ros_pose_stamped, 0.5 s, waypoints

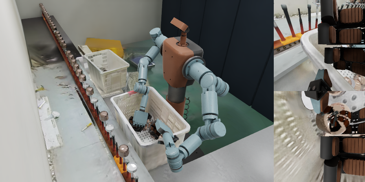R 348 33 75, 18 -79 -58, -74 -50 45, 41, tips -67 -73 106, -82 -128 117, -58 -139 115, -14 -82 63, 5 -93 54. L 361 421 285, 60 -4 -80, -3 -100 2, 5, tips -72 83 99, -71 112 107, -37 86 74, -12 82 61, 8 91 53. Camera 784 1241 1264, -28 -78 -56, -94 34 0
right_pose: {position: {x: 0.3481, y: 0.0330, z: 0.0755}, orientation: {x: 0.826, y: -0.331, z: 0.259, w: 0.376}}
right_gripper: {position: 0.0413}
right_thumb: {thumb_x: -0.0668, thumb_y: -0.0731, thumb_z: 0.1062}
right_index: {index_x: -0.0819, index_y: -0.1283, index_z: 0.1171}
right_middle: {middle_x: -0.0585, middle_y: -0.1386, middle_z: 0.1145}
right_ring: {ring_x: -0.0142, ring_y: -0.0820, ring_z: 0.0626}
right_little: {little_x: 0.0054, little_y: -0.0925, little_z: 0.0541}
left_pose: {position: {x: 0.3614, y: 0.4207, z: 0.2845}, orientation: {x: 0.948, y: -0.013, z: 0.318, w: 0.015}}
left_gripper: {position: 0.0045}
left_thumb: {thumb_x: -0.0721, thumb_y: 0.0834, thumb_z: 0.0994}
left_index: {index_x: -0.0711, index_y: 0.1124, index_z: 0.1069}
left_middle: {middle_x: -0.0373, middle_y: 0.0865, middle_z: 0.0744}
left_ring: {ring_x: -0.0121, ring_y: 0.0823, ring_z: 0.0608}
left_little: {little_x: 0.0085, little_y: 0.0915, little_z: 0.0525}

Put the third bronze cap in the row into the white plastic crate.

right_pose: {position: {x: 0.3468, y: 0.0346, z: 0.0756}, orientation: {x: 0.826, y: -0.329, z: 0.264, w: 0.374}}
right_gripper: {position: 0.0799}
right_thumb: {thumb_x: -0.0741, thumb_y: -0.0634, thumb_z: 0.1151}
right_index: {index_x: -0.0925, index_y: -0.1492, index_z: 0.1188}
right_middle: {middle_x: -0.0710, middle_y: -0.1651, middle_z: 0.1153}
right_little: {little_x: 0.0054, little_y: -0.0923, little_z: 0.0536}
left_pose: {position: {x: 0.3616, y: 0.4206, z: 0.2846}, orientation: {x: 0.948, y: -0.013, z: 0.319, w: 0.015}}
left_gripper: {position: 0.0000}
left_thumb: {thumb_x: -0.0721, thumb_y: 0.0833, thumb_z: 0.0995}
left_index: {index_x: -0.0710, index_y: 0.1121, index_z: 0.1067}
left_middle: {middle_x: -0.0373, middle_y: 0.0867, middle_z: 0.0747}
left_ring: {ring_x: -0.0121, ring_y: 0.0824, ring_z: 0.0609}
left_little: {little_x: 0.0085, little_y: 0.0916, little_z: 0.0528}
